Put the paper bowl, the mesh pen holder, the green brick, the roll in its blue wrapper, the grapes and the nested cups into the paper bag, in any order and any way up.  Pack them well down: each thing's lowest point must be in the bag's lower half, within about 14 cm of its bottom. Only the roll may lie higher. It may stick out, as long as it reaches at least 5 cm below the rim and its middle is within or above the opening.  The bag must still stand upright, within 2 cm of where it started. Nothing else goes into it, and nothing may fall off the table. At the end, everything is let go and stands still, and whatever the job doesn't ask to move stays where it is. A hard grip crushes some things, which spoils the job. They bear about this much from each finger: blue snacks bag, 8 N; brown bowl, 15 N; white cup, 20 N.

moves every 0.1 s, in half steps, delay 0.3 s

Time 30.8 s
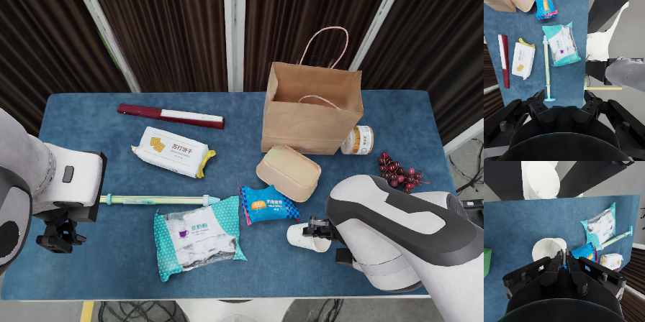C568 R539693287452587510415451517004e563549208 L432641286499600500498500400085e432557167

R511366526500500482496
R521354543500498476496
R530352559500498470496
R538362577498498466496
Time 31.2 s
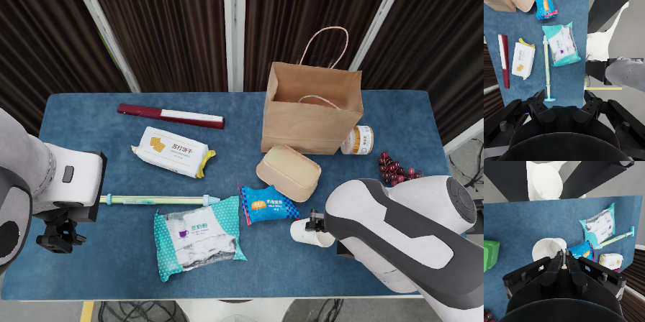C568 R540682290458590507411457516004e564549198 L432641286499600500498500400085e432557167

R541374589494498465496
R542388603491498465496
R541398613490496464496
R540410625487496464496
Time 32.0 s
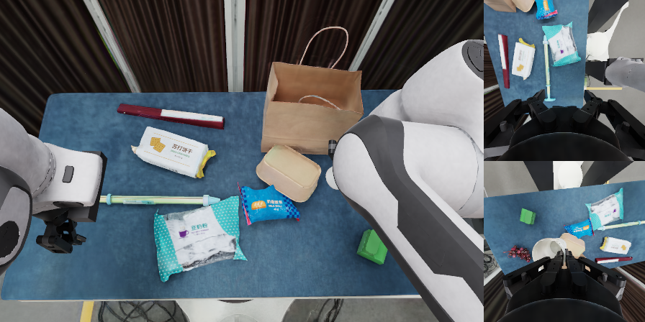C568 R551643313491599508401490513004e559549194 L432641286499600500498500400085e432557167

R509454630486496477496
R503462619486498482496
R500476589488498489496
R492478587490498493496
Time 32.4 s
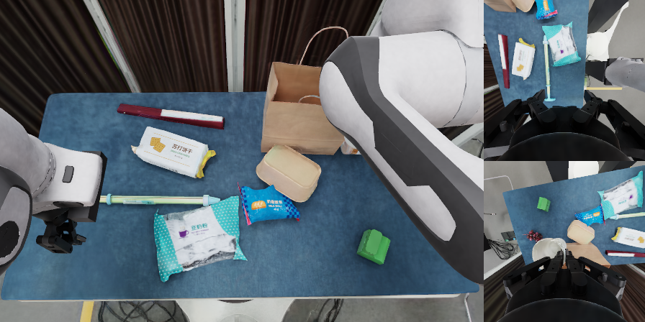C568 R555631331508600504401507511004e557549210 L432641286499600500498500400085e432557167

R485478589491498495496
R479476595491498495496
R478484578491498498496
R471494574493498499496
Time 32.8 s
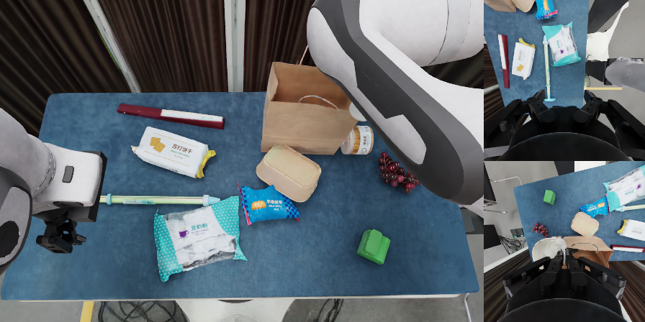C568 R555626343514599502401513511004e555551223 L432641286499600500498500400085e432557167

R468504565492498500496
R465508560492498500496
R466508553493498502496
R470508545493498502496
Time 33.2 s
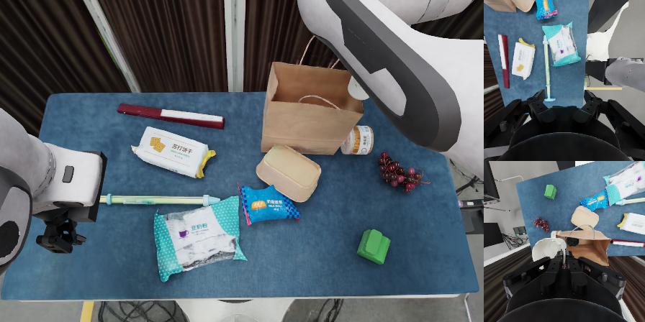C568 R553623352515599502402515511004e554554232 L432641286499600500498500400085e432557167

R472512537494498500496
R475514531
R474516525
R474518523494498503496
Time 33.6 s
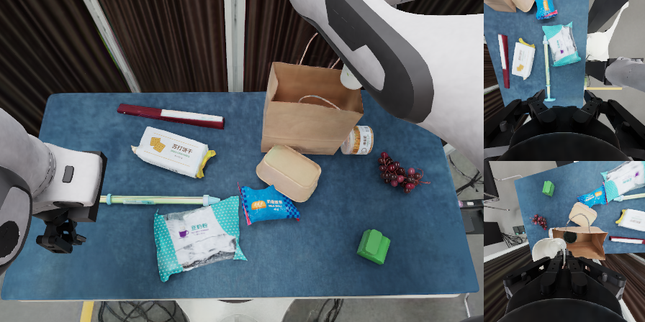C568 R550623358516599501402516511004e553556238 L432641286499600500498500400085e432557167

R474518523494498503496
R477518520494498503496
R480514517494498503496
R482514511494498503496
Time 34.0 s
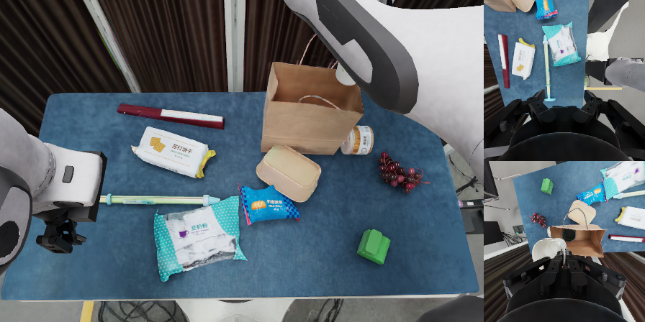C568 R548624360516599501402516511004e553558241 L432641286499600500498500400085e432557167

R485512508494498503496
R486510506494498503496
R486510506494498503496
R488510508494498503496
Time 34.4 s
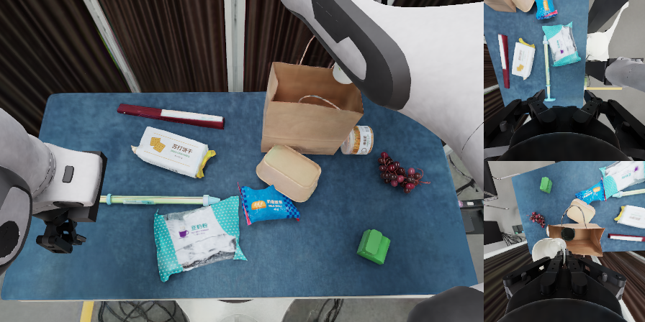C568 R548625361516599501402516511004e553558242 L432641286499600500498500400085e432557167

R490508508
R497506506
hold
hold
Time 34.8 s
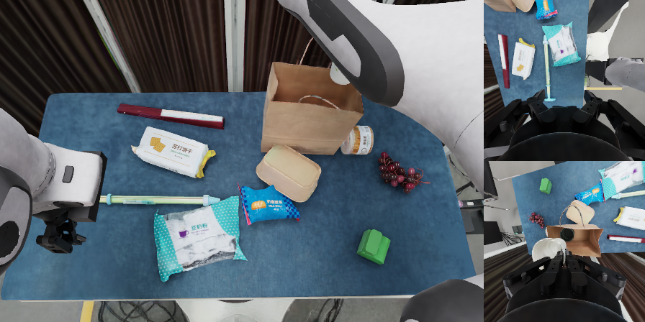C568 R546626362516599499402516510004e552559244 L432641286499600500498500400085e432557167

R500496497
R497496494
R496498496
R497500494
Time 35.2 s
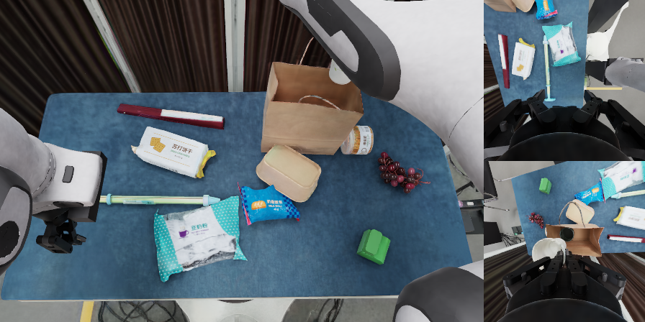C568 R547626363516599499402516510004e552560245 L432641286499600500498500400085e432557167

R498500496
R501498496
R501498496
R501498496
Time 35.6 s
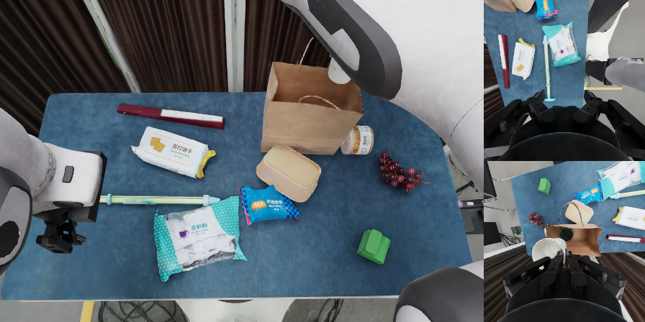C568 R546626363515599499402515510004e552560245 L432641286499600500498500400085e432557167

R501506493
R501514493
R501534490503502500496
R499554489
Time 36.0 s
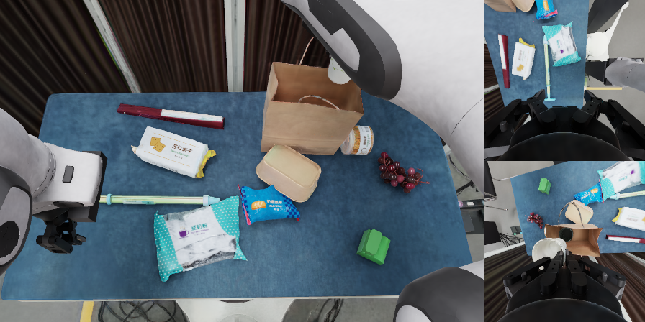C568 R546626362515599498402515509004e552560245 L432641286499600500498500400085e432557167

R500578492
R500594492
R501580493
R504584496504504498496
R504586498506506500496
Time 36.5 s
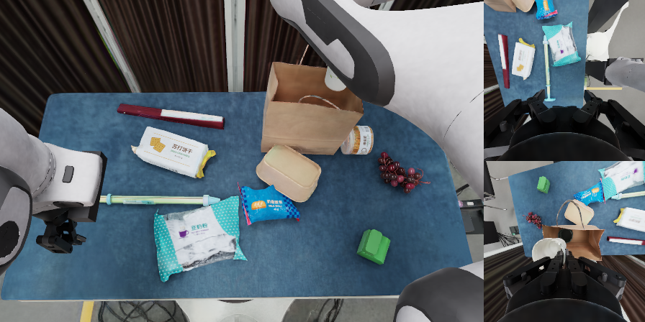C568 R545635362514599498401515508004e552560245 L432641286499600500498500400085e432557167

R506586503506506500496
R504596504504506498496
R506604505504506498496
R505604507504506498496
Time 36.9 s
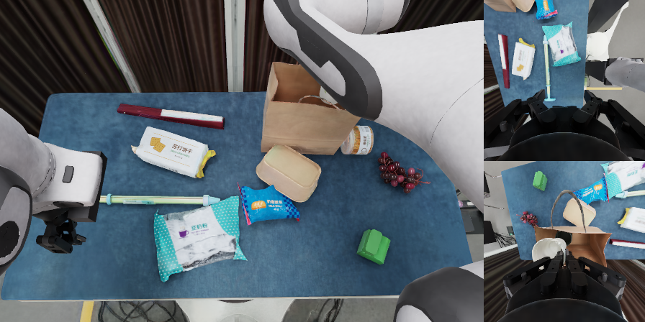C568 R545646360514599498401514508004e552560246 L432641286499600500498500400085e432557167

R503606508506506497496
R503606508506506497496e479520527
R503600508506504497496e476520527
R502594507506504497496
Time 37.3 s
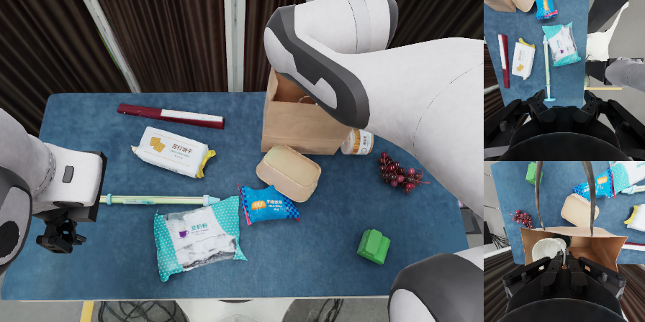C568 R545660360513599497401513508004e552562248 L432641286499600500498500400085e432557167

R497586506506502497496
R496574507504502498496
R499556507504504498496
R499548507504504498496
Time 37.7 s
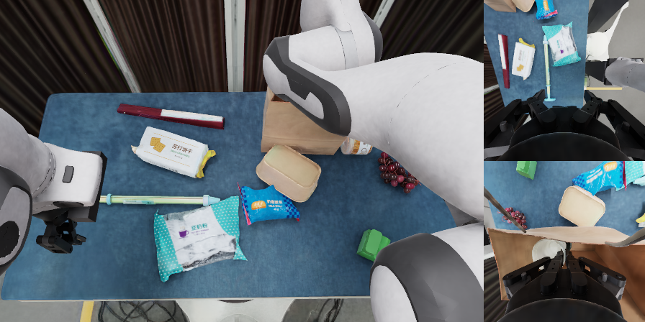C568 R546673360514599498401514509004e551565252 L432641286499600500498500400085e432557167

R499540510506504497496e474512511
R498538509506504497496e472512510
R496536507506504497496
R496534507
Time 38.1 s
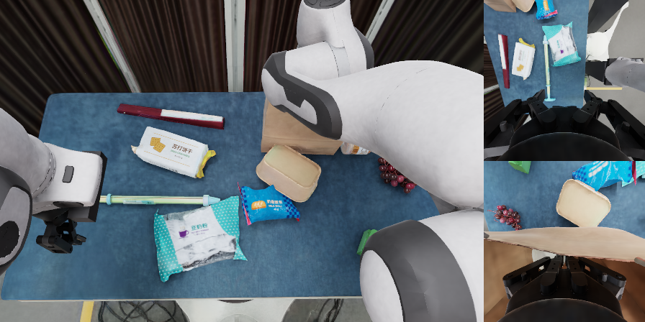C568 R546680360514599497401514509004e549567255 L432641286499600500498500400085e432557167

R499532507
R502530507
R502530507
R500524506504500498514e476508505
